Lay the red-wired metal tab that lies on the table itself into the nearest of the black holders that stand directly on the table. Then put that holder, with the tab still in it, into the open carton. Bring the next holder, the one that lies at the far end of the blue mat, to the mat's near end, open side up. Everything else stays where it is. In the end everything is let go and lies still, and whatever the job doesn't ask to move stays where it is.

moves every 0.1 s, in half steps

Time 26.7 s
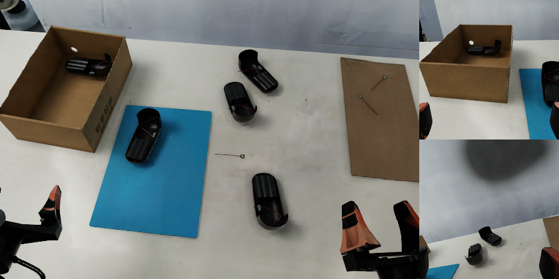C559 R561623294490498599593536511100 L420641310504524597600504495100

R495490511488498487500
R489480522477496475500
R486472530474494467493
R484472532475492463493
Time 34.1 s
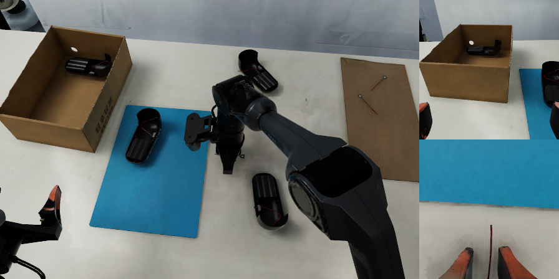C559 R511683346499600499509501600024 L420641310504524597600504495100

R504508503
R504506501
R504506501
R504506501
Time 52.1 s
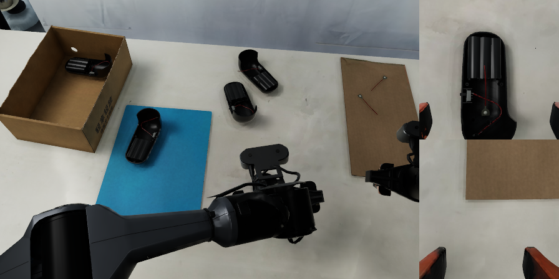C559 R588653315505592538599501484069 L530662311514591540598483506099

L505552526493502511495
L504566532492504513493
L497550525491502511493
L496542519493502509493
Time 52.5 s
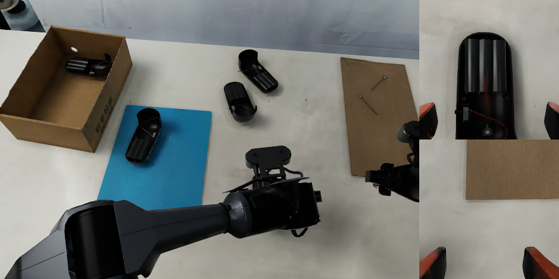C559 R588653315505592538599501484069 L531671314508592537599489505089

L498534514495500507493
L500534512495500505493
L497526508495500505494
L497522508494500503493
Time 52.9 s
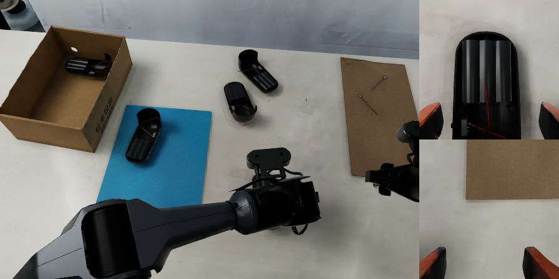C559 R588653315506592538599501484069 L531676316505593536600493504080

L497518506496500502495
L497518506496500502500
L497520506
L497520508496500502500
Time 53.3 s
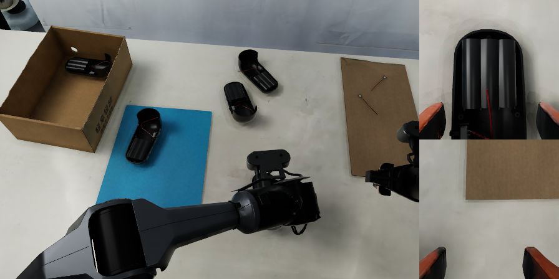C559 R588653315506592538599501484069 L531679316504594535600495504077

L499518508
L499516506496500502500
L499508504496500501495
L499504504496498501495
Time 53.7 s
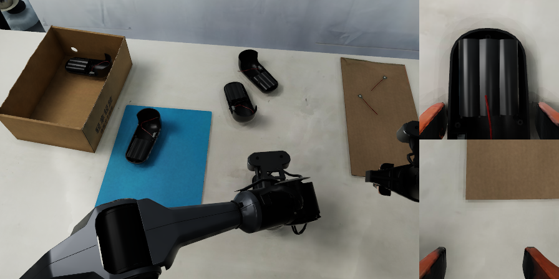C559 R588653315506592538599501484069 L531681317503594534600496504073

L497502504496498501493
L497502504498498500493
L496502502498500500493
L496502502498500500493
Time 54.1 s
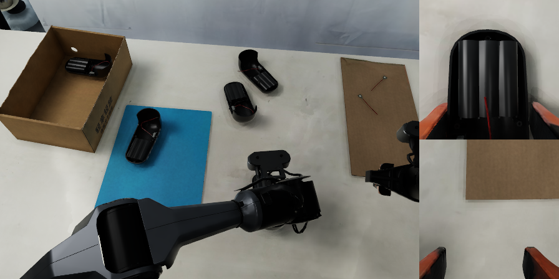C559 R588653315505592538599501484069 L531681317502594534600496505063

L496502502498500500493
L498500500498500500493
L498500500498500500493
L498500500500500500493
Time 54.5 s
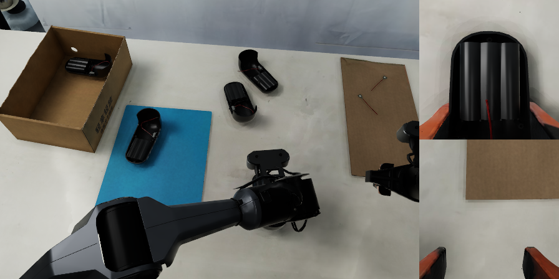C559 R588653315505592538599501484069 L531681317502594533600496505058

L500500500500500500495
L500500500500500500495
L500500500500500500506
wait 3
L479460511503500494500
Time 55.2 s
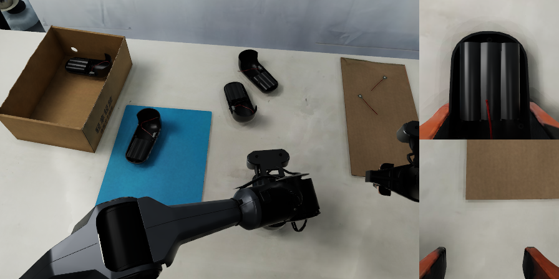C559 R588653315505592538599501484069 L530681317502594533600496505058

L459422523505500489500
L444414535505504489500
L443424544505510491500
L441444542503514496500
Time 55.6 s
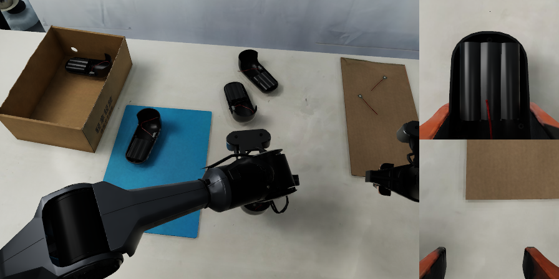C559 R588653315505592538599501484069 L520669322505594534600494503058

L461468527502512498500
L461470527502510498500
L453468530502512498500
L444462535500514498500
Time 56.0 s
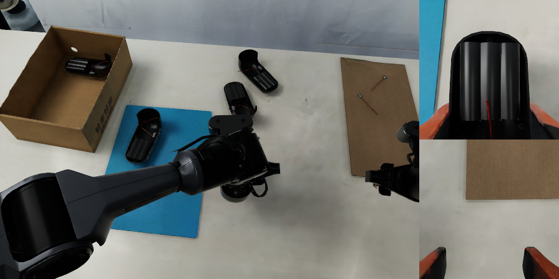C559 R588653315505592538599501484069 L511664327506594533600495498058

L459470529502510498500
L457468530502510498500
L454468532502512498500
L444462535502516498500
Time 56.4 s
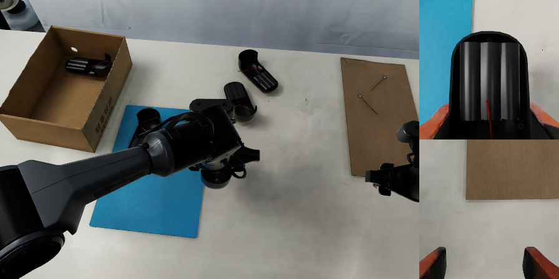C559 R588653315505592538599501484069 L502660332507595531600495493058

L459470529502510498500
L457470530502510498500
L452470532502512500500
L440466536502514500500
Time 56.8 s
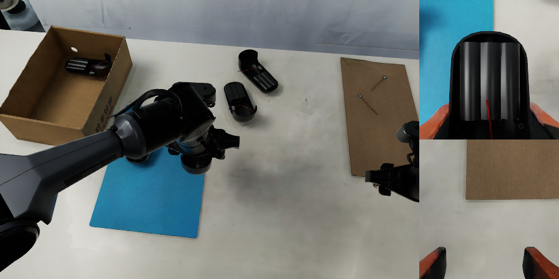C559 R588653315505592538599501484069 L493655338509595530599495487058

L455472528502510500500
L453476528502510500500
L446478531502510500500
L434476535500512500500
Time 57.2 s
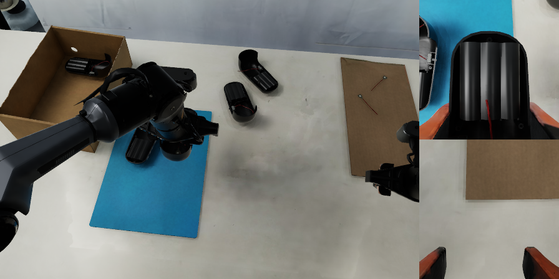C559 R588653315505592538599501484069 L484652343510595530598495482058

L451480528502508500500
L451484528502506500500
L446486531
L432486537
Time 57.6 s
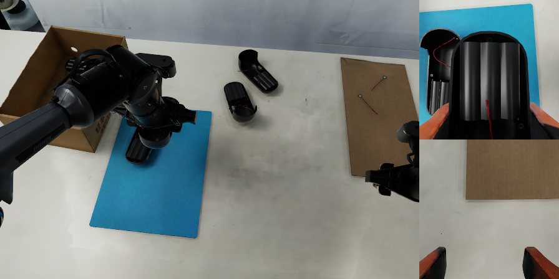C559 R588653315505592538599501484069 L474650349510595529598496480058

L449488529
L449490529
L444492533
L434492539504502499500
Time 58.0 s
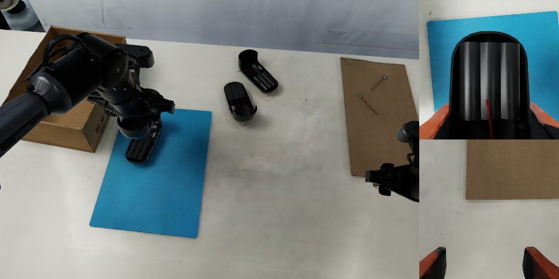C559 R588653315505592538599501484069 L463649354510595528598496480058

L452492532506502499500
L452492534506502499500
L449492539508502497500
L437492546508502497500
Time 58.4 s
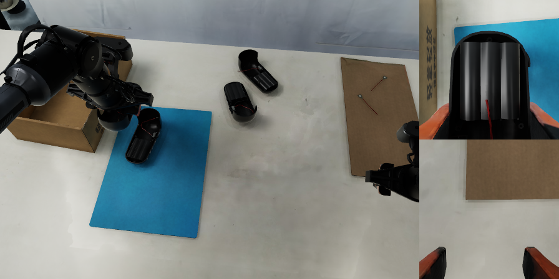C559 R588653315505592538599501484069 L453649359510595528598496480058

L455492540508502499500
L455492542506502499500
L450492547506502499500
L438492552506502499500
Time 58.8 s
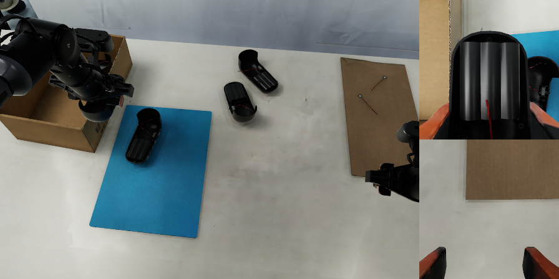C559 R588653315505592538599501484069 L443649365510595530598496480058

L451494539
L451494539
L445494541
L435494547
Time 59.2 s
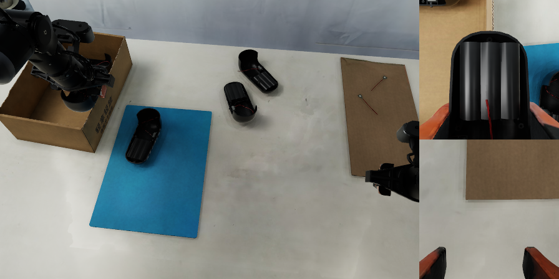C559 R588653315505592538599501484069 L433649371510595530598496480058

L450496535
L450496535
L447498539504502499500
L437498546
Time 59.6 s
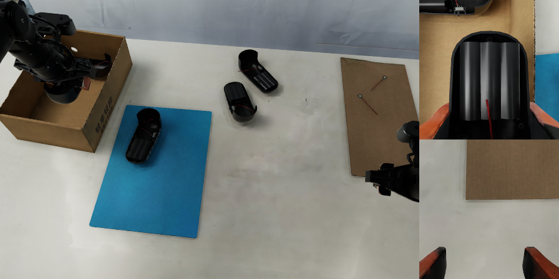C559 R588653315505592538599501484069 L423649376510595530598496479058

L450498535
L457518530
L461540529
L462554533
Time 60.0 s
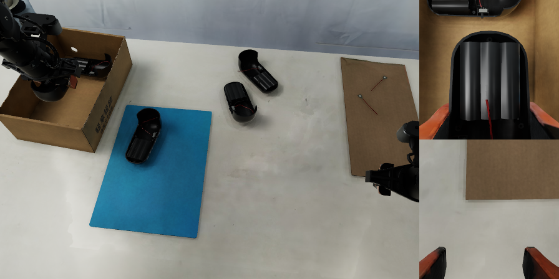C559 R588653315505592538599501484069 L415654380510595529598496479058

L474566530
L487572522
L498574514504500501500
L502560512
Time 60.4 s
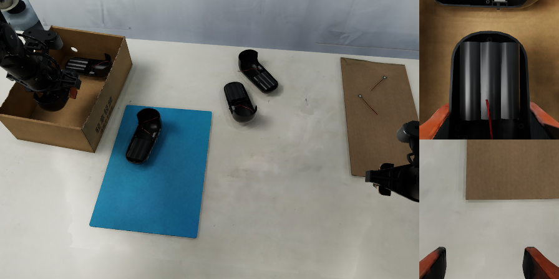C559 R588653315505592538599501484069 L411666382510595529598496479058

L503550510
L506540511
L506536511
L505530509
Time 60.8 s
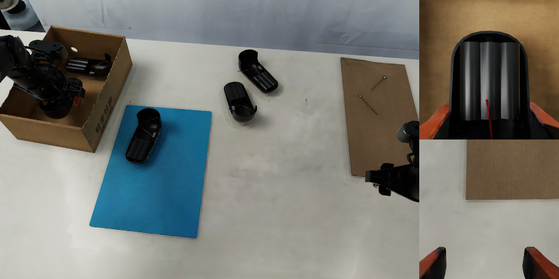C559 R588653315505592538599501484069 L411673382510595529598496480058

L507526509
L507522509
L507520509
L507518507
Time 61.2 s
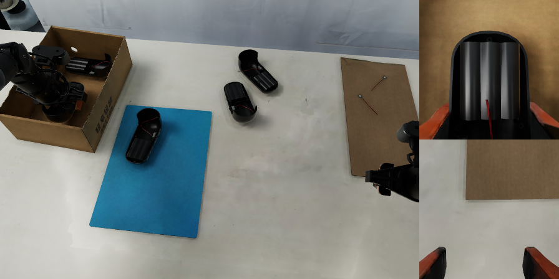C559 R588653315505592538599501484069 L411677382510595530598496479058

L507518507
L507518507
L507514507
L507508507
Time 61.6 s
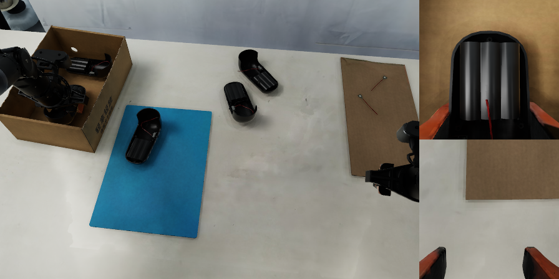C559 R588653315505592538599501484069 L411679382510595530598496479058

L507504507
L507502507
L507500507
L507500505
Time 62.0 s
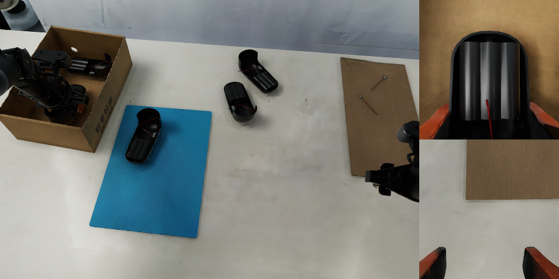C559 R588653315505592538599501484069 L411680382510595531598497479058

L506502503
L504500501
hold
hold
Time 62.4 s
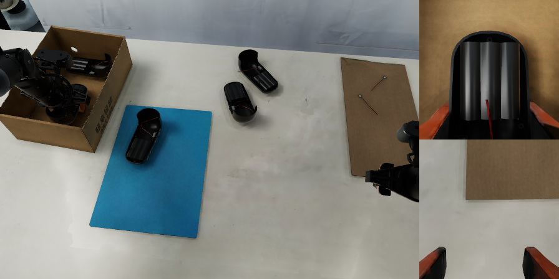C559 R588653315505592538599501484069 L412680383510595531598497479058

hold
L500500500498500498515
L500500500498500498515
L500500500500500500509
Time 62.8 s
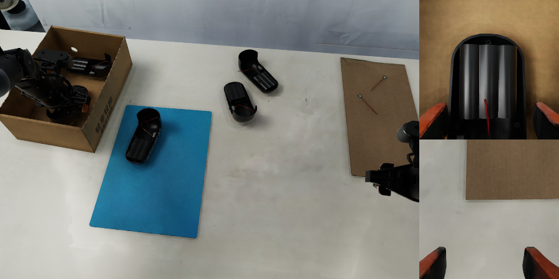C559 R588653315505592538599501484069 L412680383510595531598496479071

hold
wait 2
L498452498
L498406498501500504500
L496368499
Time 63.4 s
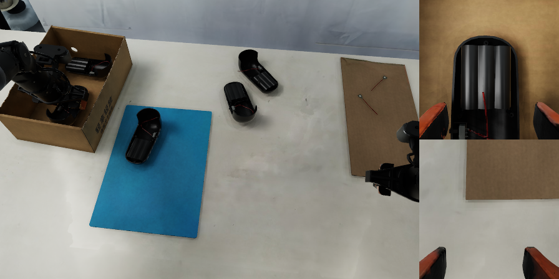C559 R588653315505592538599501484069 L412673382510595530598496479072

L496350499505500505500
L516362482505500505505
L538380465502500504505
L558424452499500504507
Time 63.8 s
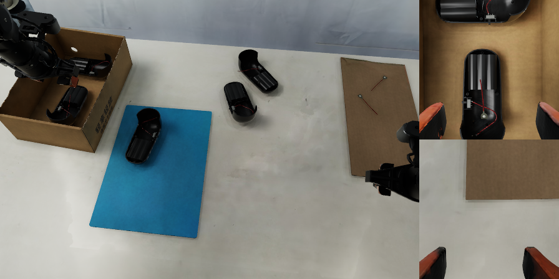C559 R588653315505592538599501484069 L415651380508594533597499478077

L568458447498502502505
L569484445
L545498460
L546500464
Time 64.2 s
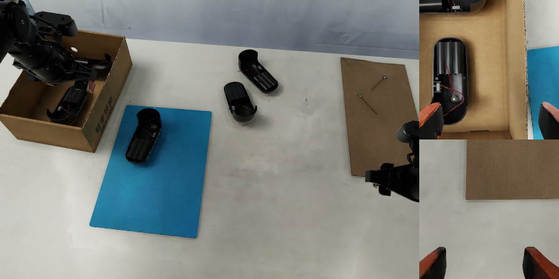C559 R588653315505592538599501484069 L426647372509595531597499476080

L551498461502500502500
L563498454
L549498470
L547498470502502500508
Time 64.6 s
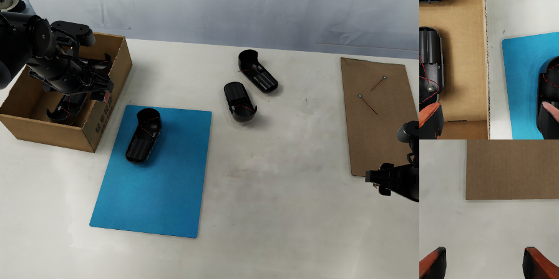C559 R588653315505592538599501484069 L436647366508595531597499475082

L552498465502502500508
L563498456
L548498468
L546508468502500502506
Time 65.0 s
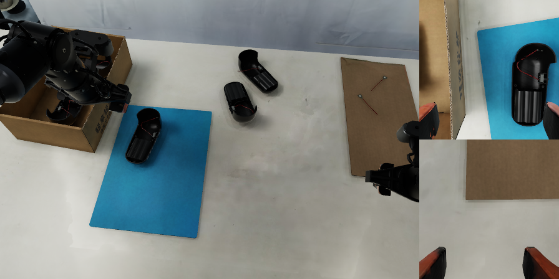C559 R588653315505592538599501484069 L445647359509595530596499473089

L548520466502500502506
L554526463
L541520473502502500500
L530524482504502499506
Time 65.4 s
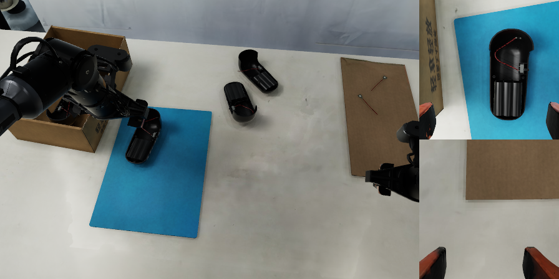C559 R588653315505592538599501484069 L453651353509595529596500472095

L521528487504500499506
L517530490
L515528492
L511524494
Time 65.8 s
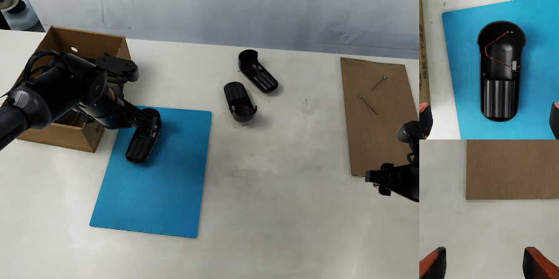C559 R588653315505592538599501484069 L456655351509595530596500472099

L509520495502502502500
L507520495
L508520497
L508522497
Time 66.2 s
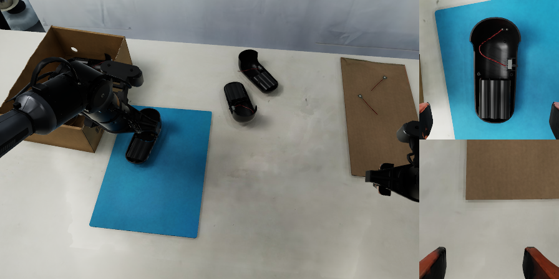C559 R588653315505592538599501484069 L458657350509595530596500471099

L507522495
L503518496
L502514498
L500510500
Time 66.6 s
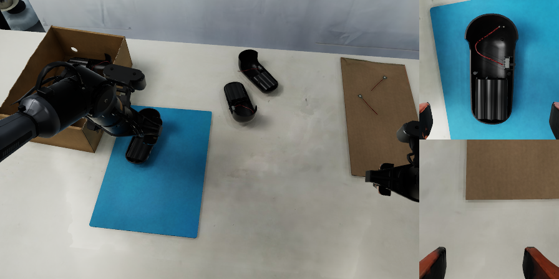C559 R588653315505592538599501484069 L458659350509595530596500471099

L500508500
L498508500
L498508500
L498508500
L500506500
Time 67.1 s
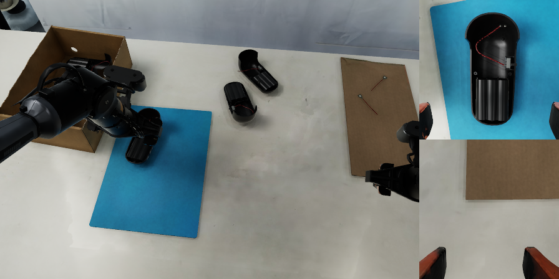C559 R588653315505592538599501484069 L458659350508595531596501471099

hold
hold
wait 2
L505528509500502500495
L509554519500502500495
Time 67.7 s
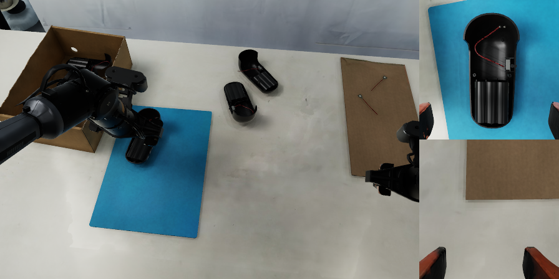C559 R588653315505592538599501484069 L459662350508595531596501471096

L511568525500502500493
L507548519500500498493
L504538516502500498493
L502534514502500498493
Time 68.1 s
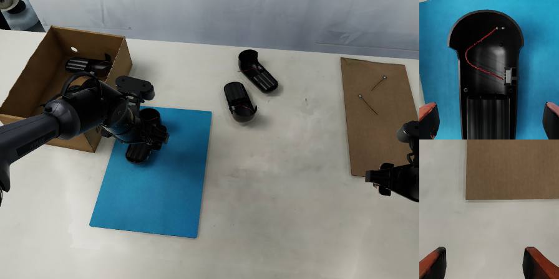C559 R588653315505592538599501484069 L461671353509595530595501470086

L502536512500500500493
L499526508500498500495
L497520508500498500494
L497516508502498500495
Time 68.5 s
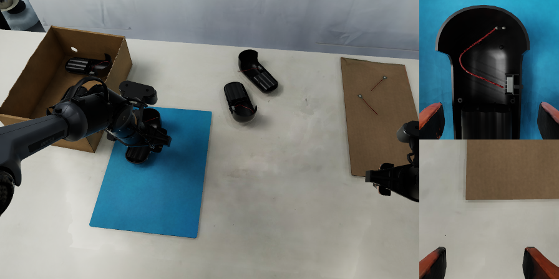C559 R588653315505592538599501484069 L461676354509595530595501469078

L497518506
L497518506
L497518506
L497516506
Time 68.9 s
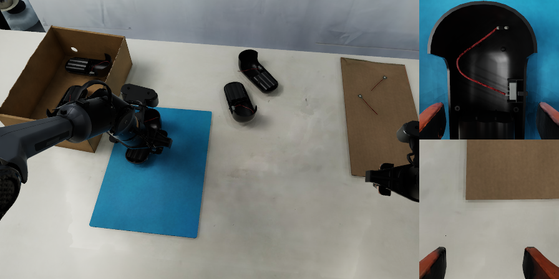C559 R588653315505592538599501484069 L461679355509595531595501470076

L497514504
L495508505500498500495
L494502503500498500495
L494500503500498500493
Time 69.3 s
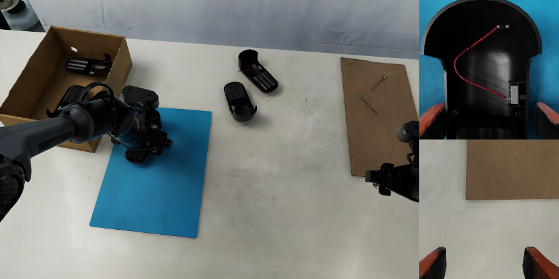C559 R588653315505592538599501484069 L461680355509595531595501470071

L496500502500500500493
L496498502500500500493
L496500502500500500493
L496500502500500500493
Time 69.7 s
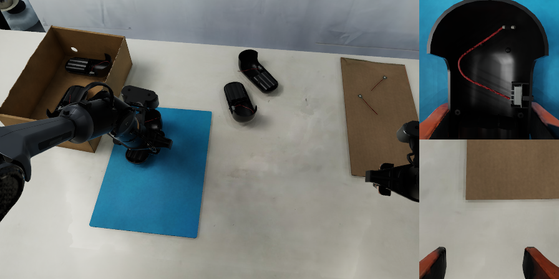C559 R588653315505592538599501484069 L461680355509595531595501470060

L498498500500500500493
L500500500500500500493
L500500500500500500493
L500498500500500500495
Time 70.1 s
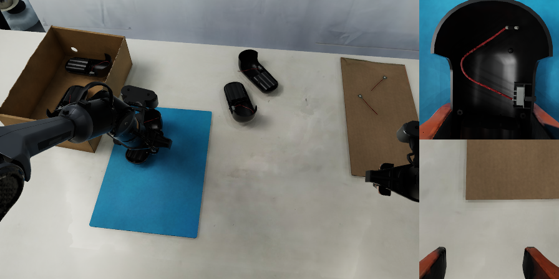C559 R588653315505592538599501484069 L461680355509595531595501470058

L500500500500500500495
L500500500500500500506
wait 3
L504470469500496500500
L508442440500494500500
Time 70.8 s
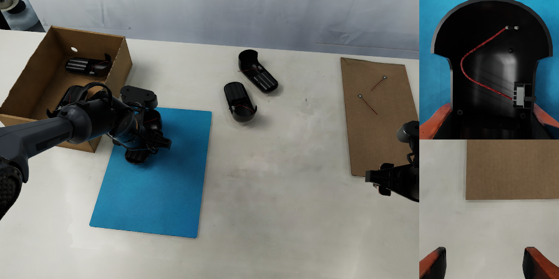C559 R588653315505592538599501484069 L461679353509595531596501471058

L509446416500488500500
L513464410500486500500
L508486406498486500500
L504494435498490500500
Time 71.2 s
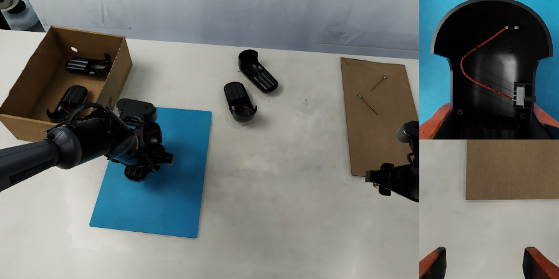C559 R588653315505592538599501484069 L463673339507595531597500477058

L504494437500488502500
L505490431500488502500
L506490421500486502500
L502492439500488502500
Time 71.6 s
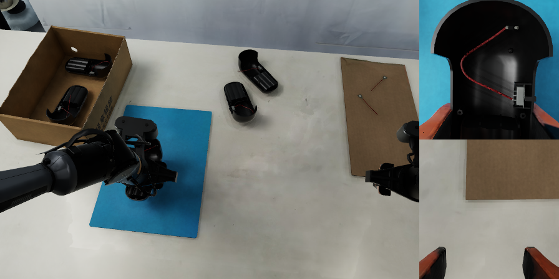C559 R588653315505592538599501484069 L464672328505595532598501482058

L500506452500490502500
L499516460500492502500
L499520464500494500500
L502516471502494500500
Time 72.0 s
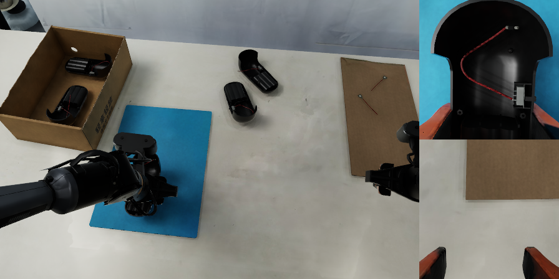C559 R588653315505592538599501484069 L464675322502595531599502487058

L506512485
L505512493
L504514498
L502518498
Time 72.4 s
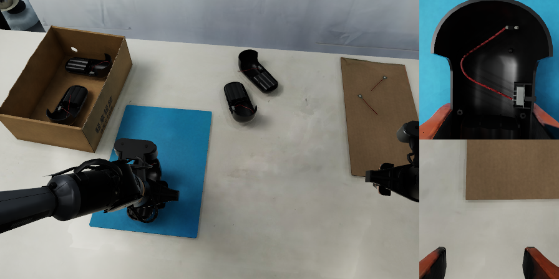C559 R588653315505592538599501484069 L465677321502594533599501488058

L499520496
L501520496
L501516496
L502510498
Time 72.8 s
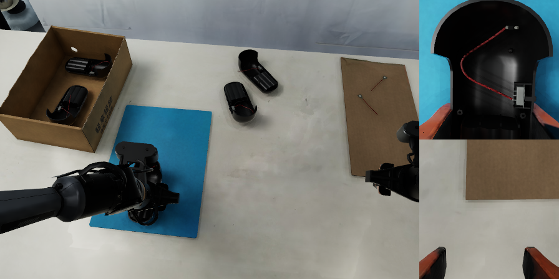C559 R588653315505592538599501484069 L465679320502594533599501488058

L502504498
hold
hold
hold
hold
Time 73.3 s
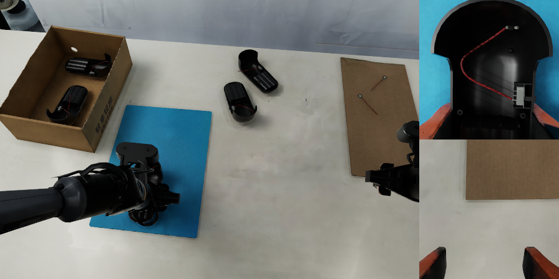C559 R588653315505592538599501484069 L465680320502594533599501488058

hold
hold
hold
L498500500500500500522
